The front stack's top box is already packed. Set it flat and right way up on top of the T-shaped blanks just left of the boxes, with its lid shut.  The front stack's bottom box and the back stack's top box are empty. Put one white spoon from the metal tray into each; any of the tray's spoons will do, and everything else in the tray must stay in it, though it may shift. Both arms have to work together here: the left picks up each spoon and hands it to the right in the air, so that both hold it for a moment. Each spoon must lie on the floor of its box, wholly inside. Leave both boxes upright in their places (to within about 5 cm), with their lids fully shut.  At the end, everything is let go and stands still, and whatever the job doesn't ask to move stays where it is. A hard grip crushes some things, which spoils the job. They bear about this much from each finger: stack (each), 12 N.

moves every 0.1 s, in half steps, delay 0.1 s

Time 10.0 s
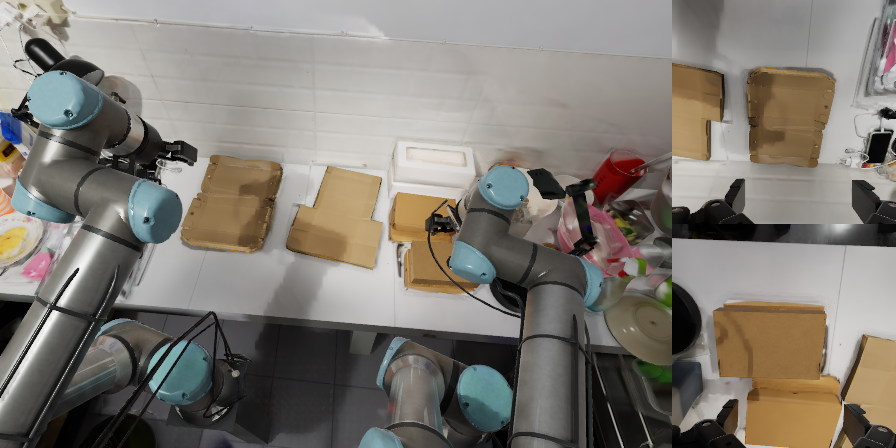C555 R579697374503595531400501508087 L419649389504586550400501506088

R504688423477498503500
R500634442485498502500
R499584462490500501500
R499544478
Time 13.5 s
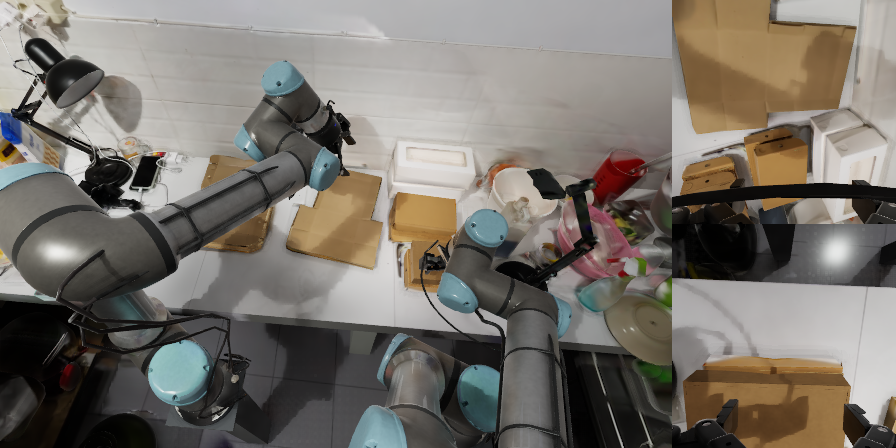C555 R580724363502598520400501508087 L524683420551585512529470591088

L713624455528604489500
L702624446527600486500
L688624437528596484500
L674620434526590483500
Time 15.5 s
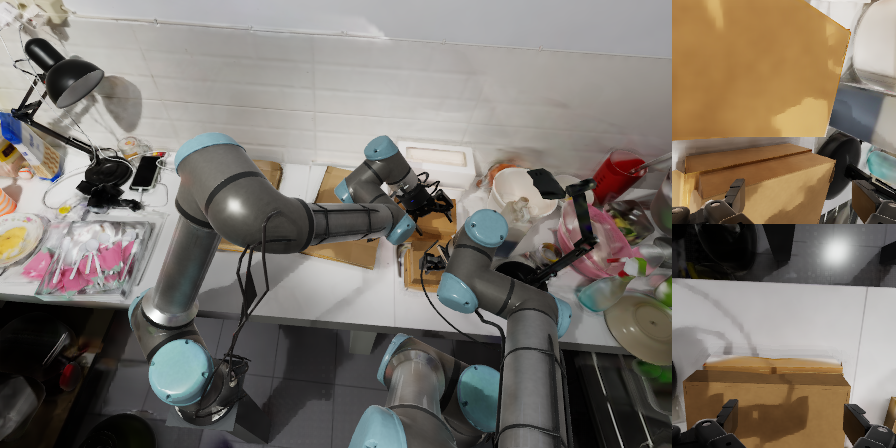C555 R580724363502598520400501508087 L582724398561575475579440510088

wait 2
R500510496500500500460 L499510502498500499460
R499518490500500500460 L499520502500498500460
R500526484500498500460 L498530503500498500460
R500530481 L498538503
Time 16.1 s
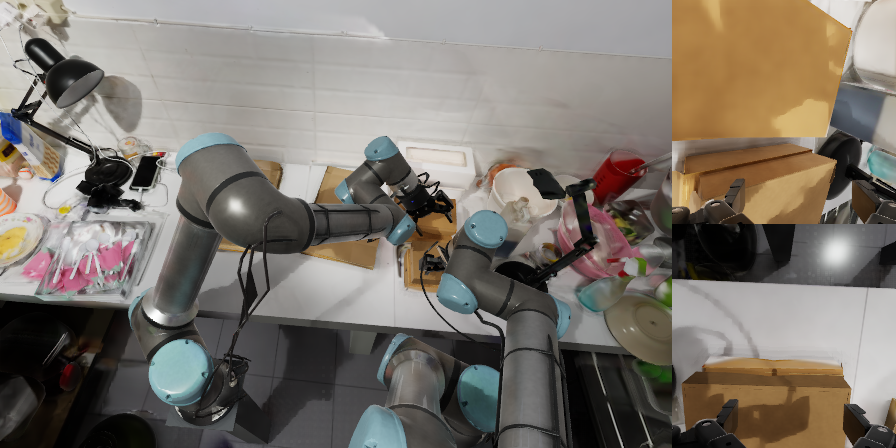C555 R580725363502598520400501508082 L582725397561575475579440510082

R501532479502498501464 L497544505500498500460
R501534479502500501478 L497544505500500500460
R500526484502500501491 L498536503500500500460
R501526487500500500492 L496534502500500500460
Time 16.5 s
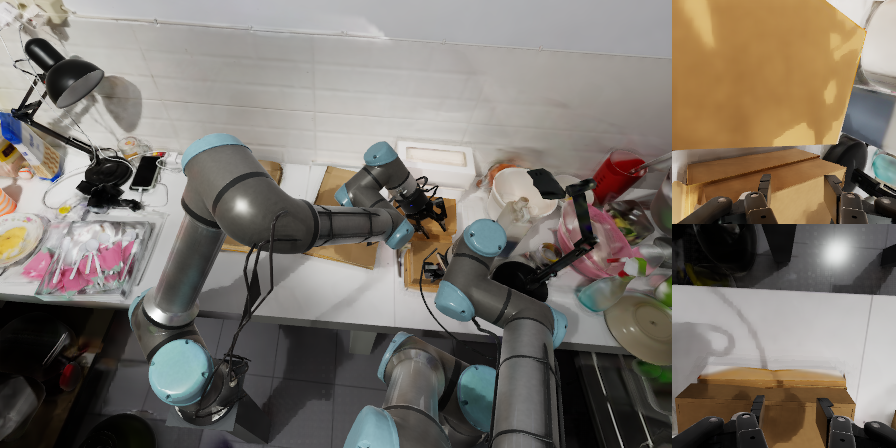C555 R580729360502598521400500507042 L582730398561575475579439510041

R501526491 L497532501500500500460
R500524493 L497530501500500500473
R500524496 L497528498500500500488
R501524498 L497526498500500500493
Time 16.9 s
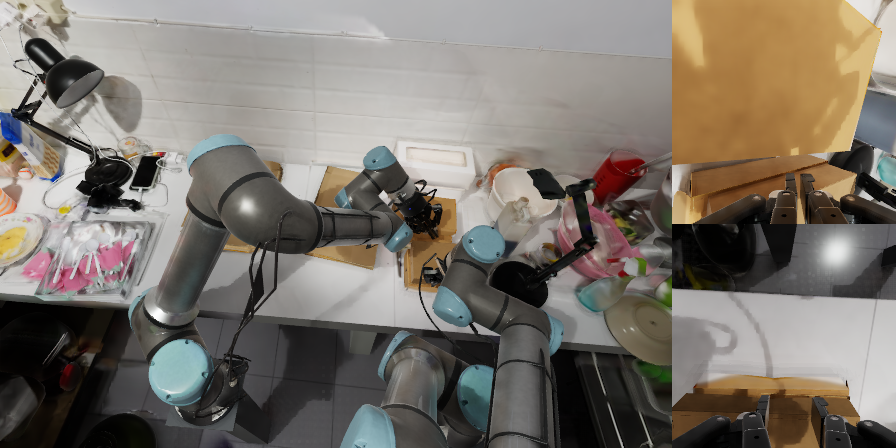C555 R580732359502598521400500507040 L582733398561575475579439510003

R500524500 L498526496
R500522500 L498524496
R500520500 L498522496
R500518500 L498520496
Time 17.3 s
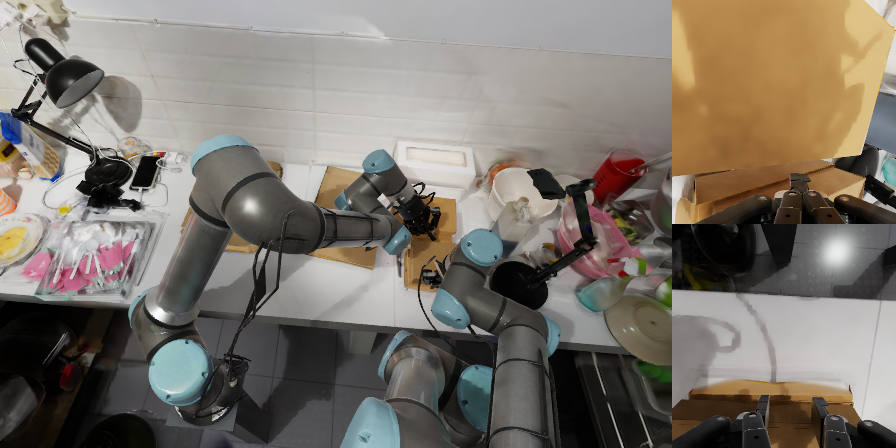C555 R580734359502598521400500507040 L582736398561575475579439510000

R500518500 L498518496
R501516503 L499518497
R501514503 L499516497
R499512502 L499514497
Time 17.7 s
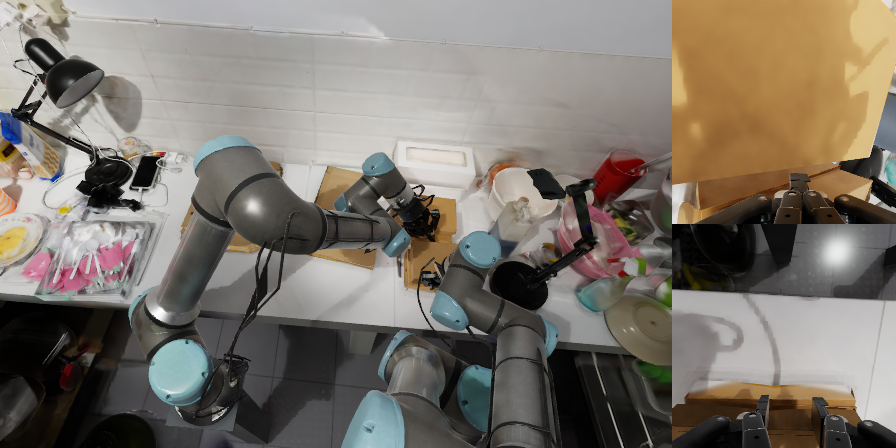C555 R580736359502598521400500507040 L582738397561575475579439510000

R500512500 L499514497
R500508500 L499510497
R500508500 L498508496
R501506503 L498508496
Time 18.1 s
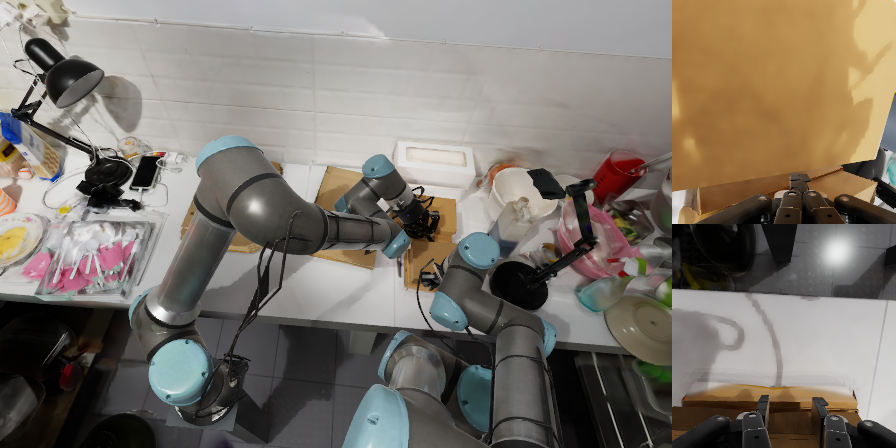C555 R580737359502598521400500507040 L582739397561575475579439510000

R500506504 L499508495
R500506504 L499508495
R500506504 L499508495
R500506504 L497508493
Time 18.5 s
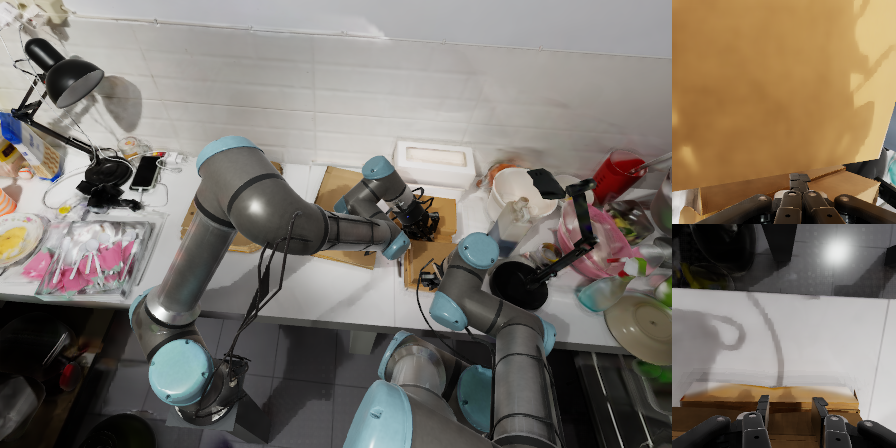C555 R580738360502598521400500507040 L582740397561575475579439510000

R501506505 L497508493
R501506505 L497508493
R501506505 L499508495
R500506504 L499508495
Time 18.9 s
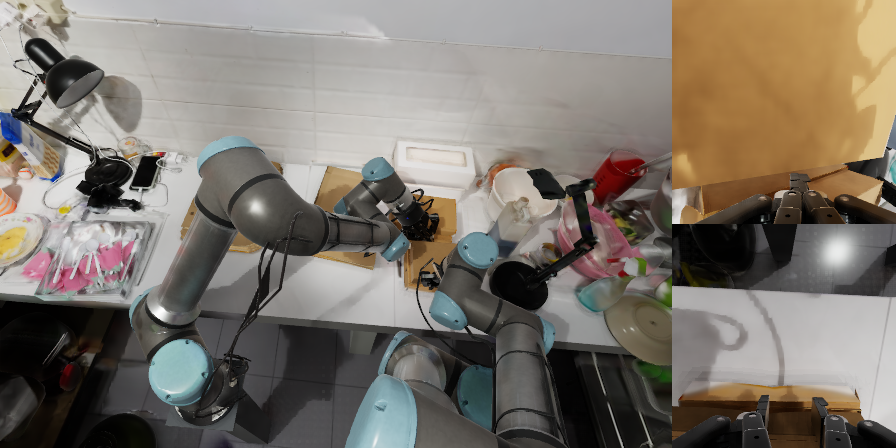C555 R580739360502598521400500507040 L582741396561575475579439510000

R500504504 L499506495
R499504502 L498504496
L499504497
hold
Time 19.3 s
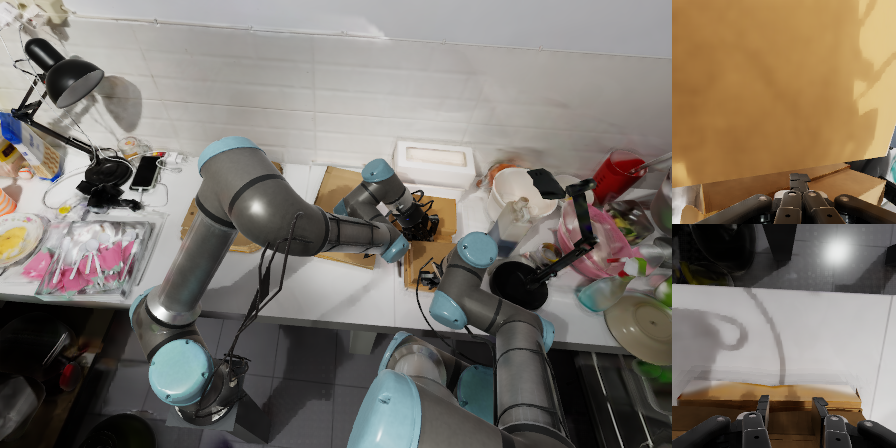C555 R580739361502598521400500507040 L582741395561575475579439510000

R499502502 L498502499
R501500503 L499502497
hold
hold
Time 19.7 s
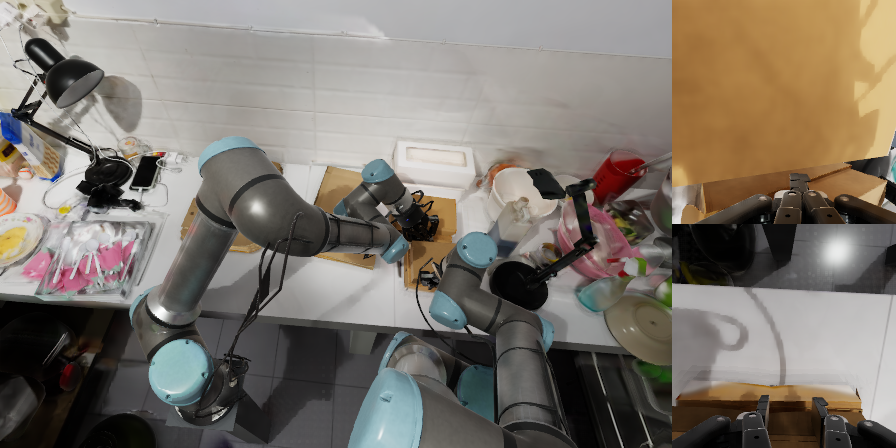C555 R580740361502598520400500507040 L582741395561575475579439510000

hold
hold
hold
R501492503 L500492500
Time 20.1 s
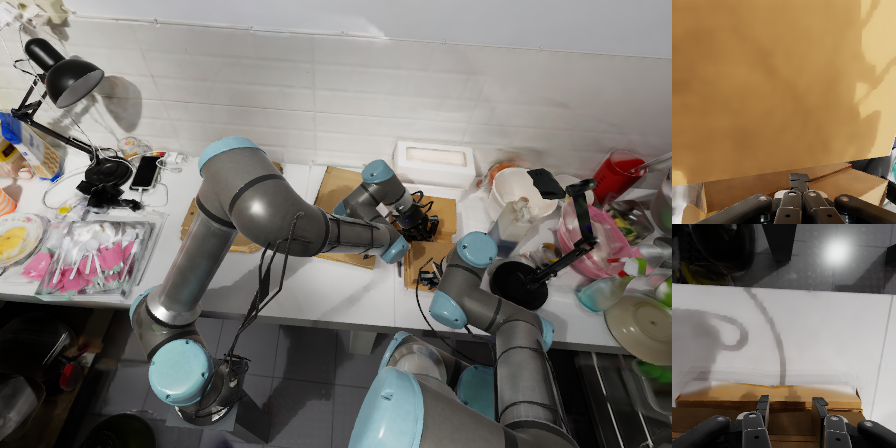C555 R580739361502598520400500507040 L582742395561575476579440510000

R501486503 L500484500
R499478502 L498476499
R499472502 L501470498
R500470500 L501466498
R500468500 L501466498
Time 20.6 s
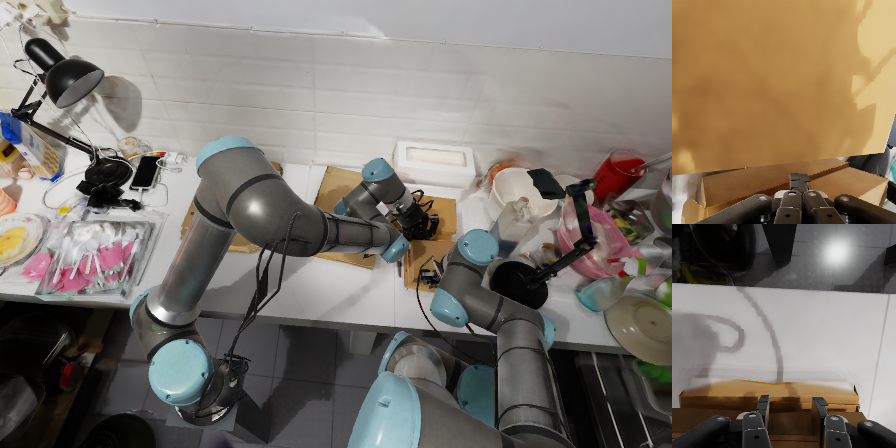C555 R580737361502598520400500507040 L582739395561576476579440510000

R500474500 L501472498
R500482500 L501480498
R501490503 L501486498
R501494503 L503492499
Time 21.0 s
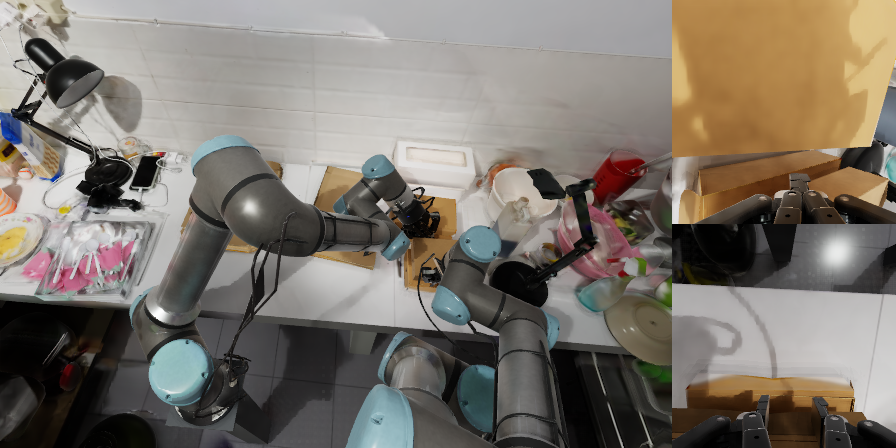C555 R580735361502598520400500507040 L582737395561576476579440510000

L503494499
L503494499
L501496498
L501496498
L501496498
L501496498
L501496498
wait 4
R490498501 L491496499
R479498504 L481496500
R469498505 L468496502
R462500505 L461498503
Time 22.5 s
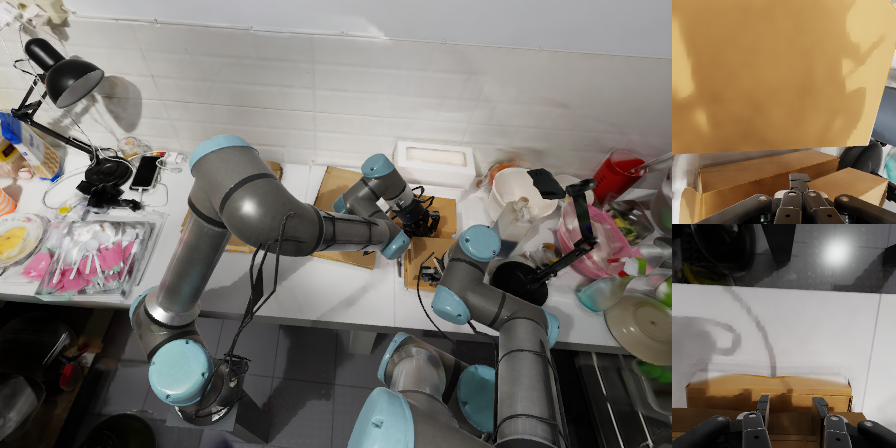C555 R579734361502598520400500507040 L581736395561576476579440510000

R458500508 L456498504498498499500
R456500507 L456498504
R456498507 L455496506
R455498508502498501500 L454496503
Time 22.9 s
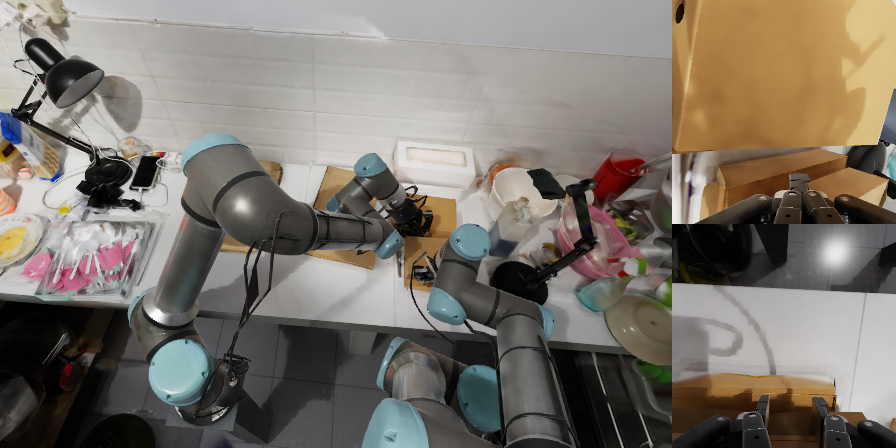C555 R573734362502598520400500507040 L575736396561576476579440511000

R455498508 L453496505
R455498508 L453496505
R455498508 L453496505
R455498508 L453496505
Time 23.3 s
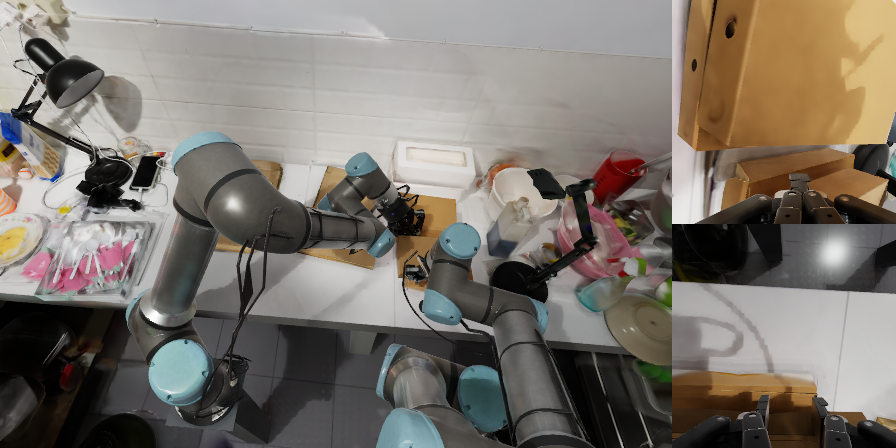C555 R569734362501598520400500506040 L570736396561575476579440511000

R456498507 L454498503
R456498507 L454498503
R456498507 L454498503
R455498508500498500500 L453498505500498500500
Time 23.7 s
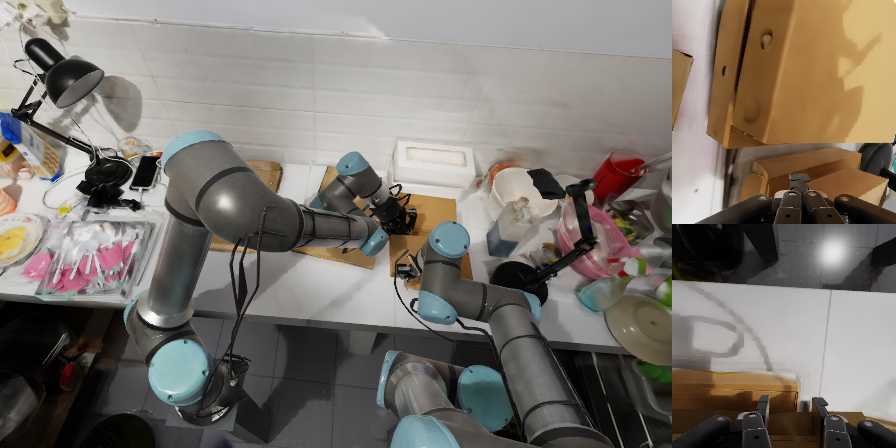C555 R563734363501598520400500506040 L565736397561575476579440511000

R454498507 L453498505
R454498507 L453498505
R453498509 L452496506
R455498508 L455496506
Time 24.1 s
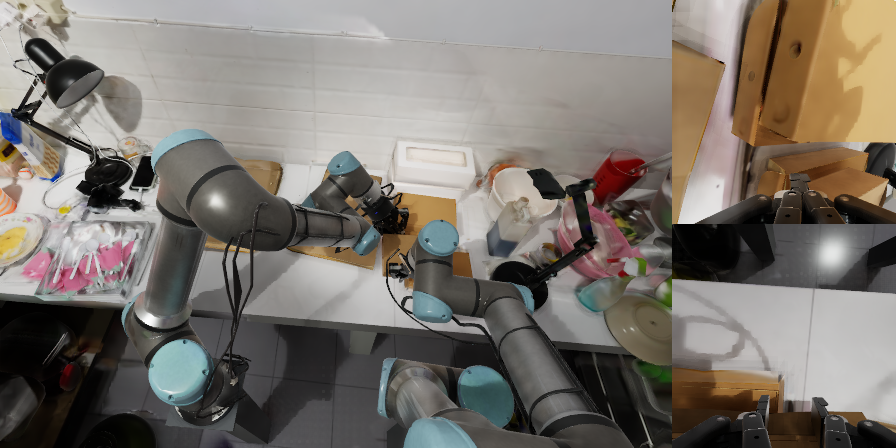C555 R557734364501598520400500505040 L559736398561576477579440512000

R455500508 L455496506
R456500507 L454498503
R456500507 L454498503
R456498507501498498500 L454498503
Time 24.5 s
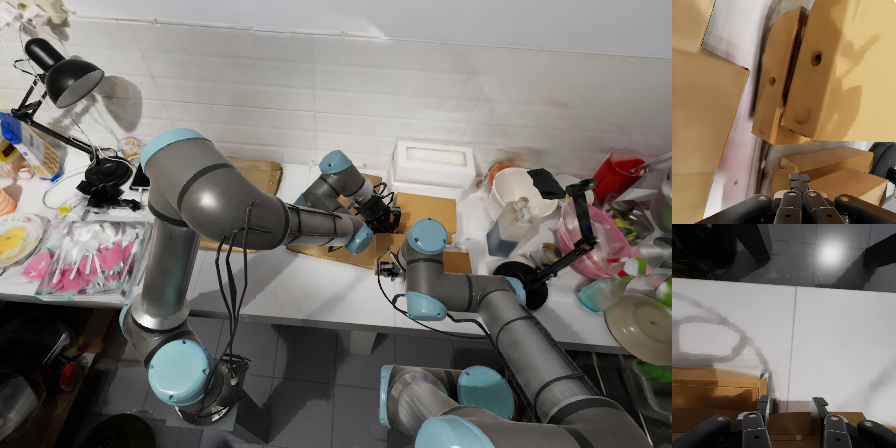C555 R553734364501598520400500505040 L554736398561576477579440512000

R455498508 L453498505498498499500
R455498508 L453498505
R455498508 L453498505
R455498508 L453498505
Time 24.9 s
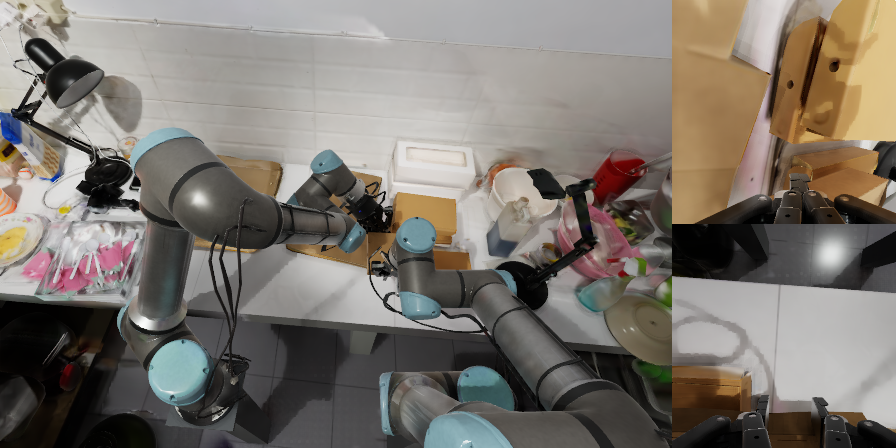C555 R547734365501598520400500504040 L548736399562575477579440513000

R455498508 L453498505
R454498507 L453498505
R454498507502498501500 L453498505
R454498507 L453496505
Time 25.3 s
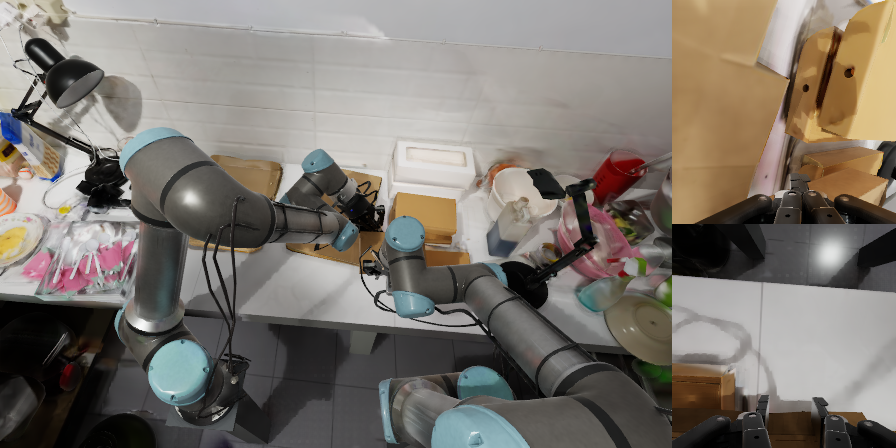C555 R541734366501598520400501504040 L542736400562575477579440513000

R455498508 L453496505
R456498507 L453496505500498500500
R455500508 L453498505
R455500508 L453498505
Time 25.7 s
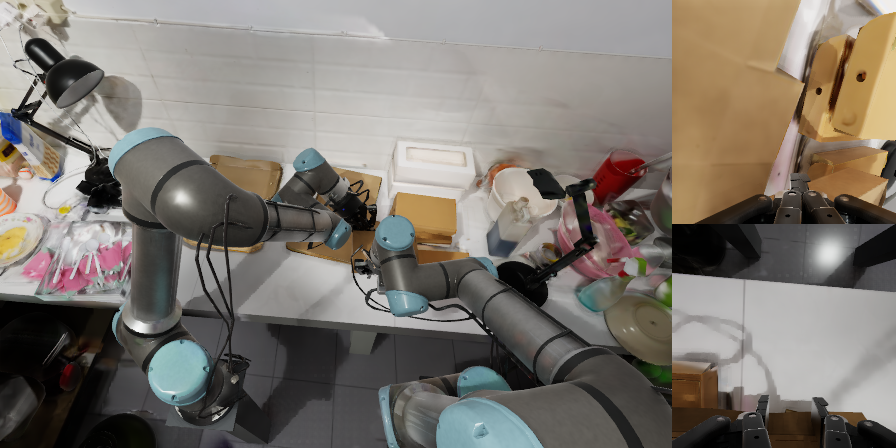C555 R536734366501598520400500503040 L536736400562575477579440513000

R455500508 L454498507
R456500511 L454498507
R457500514500498500500 L454498510
R457500514 L454500510
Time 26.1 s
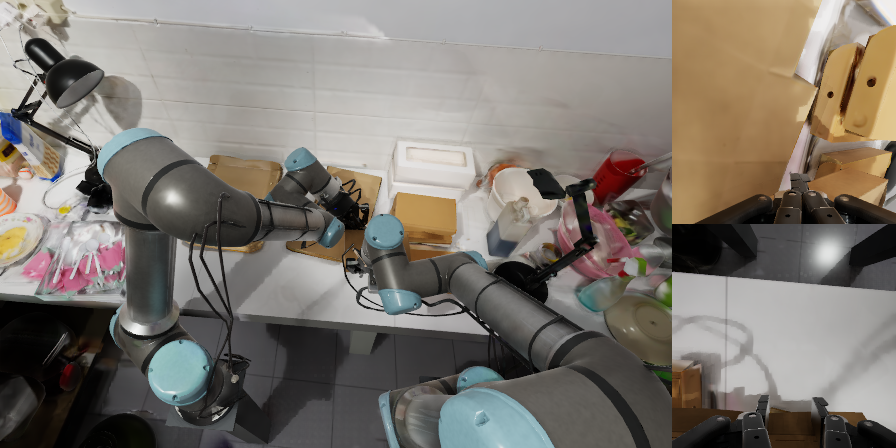C555 R531734367501598520400500503040 L532736401562576478579440514000

R458500517 L455500513501498498500
R459500518 L457500514
R460500520 L458500517
R461502523502498501500 L458502519
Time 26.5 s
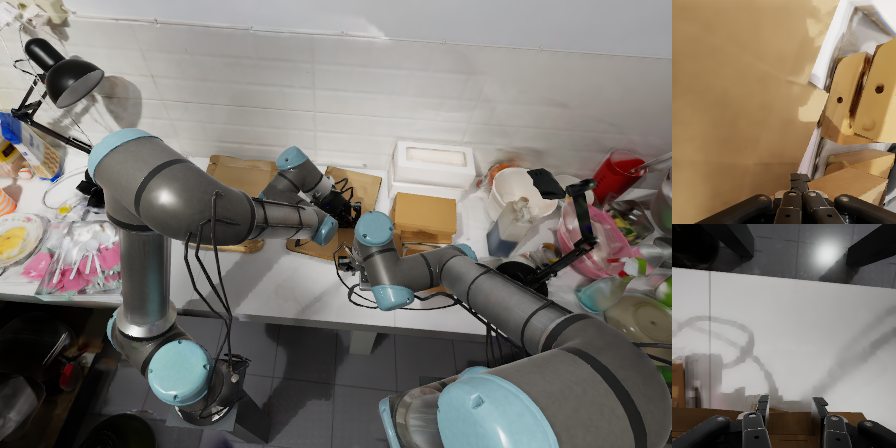C555 R525734369501598520400500502040 L526736403562575479578439514000

R462502524 L459502522
R463502527 L461502523498498499500
R465502528 L461502526
R465502531501498498500 L463502527
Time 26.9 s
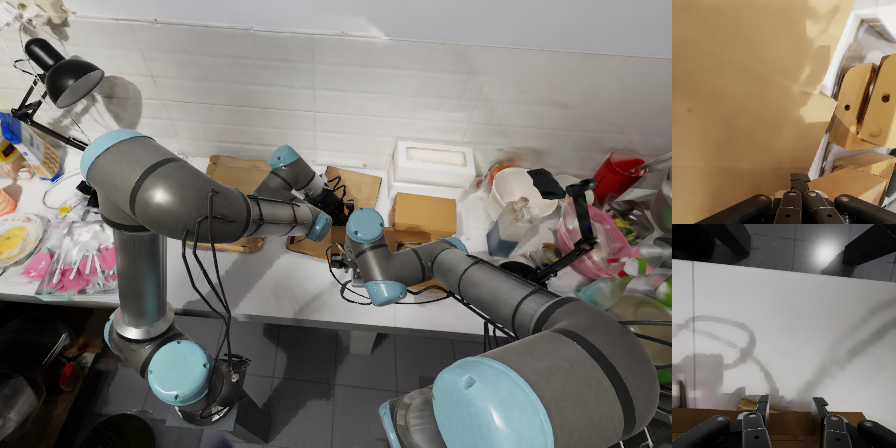C555 R521735371500598520400500502040 L521737405562575479578439514000

R467504532 L465504528
R469504533 L465506531500498500500
R470504535500498500500 L467506532
R471504536 L469506533
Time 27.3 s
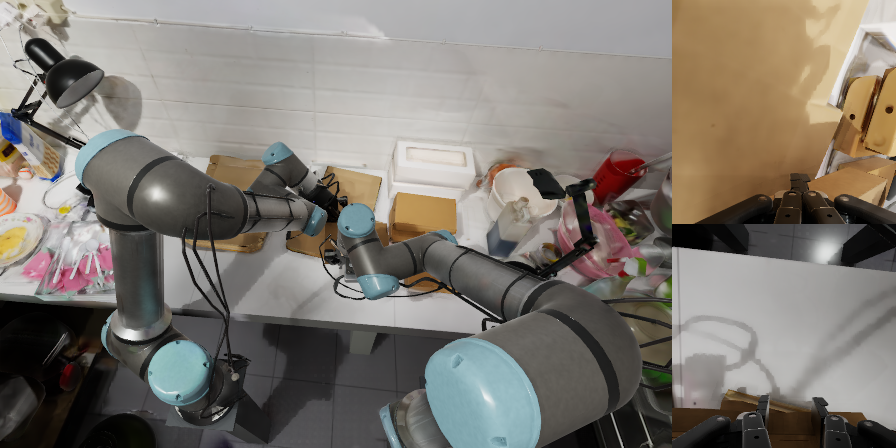C555 R517735375500598520400500501040 L517737409563575479578439515000

R473504537502496501500 L471506534500496500500
R475506539 L471506536
R476506540 L471506536
R476506540 L473506537
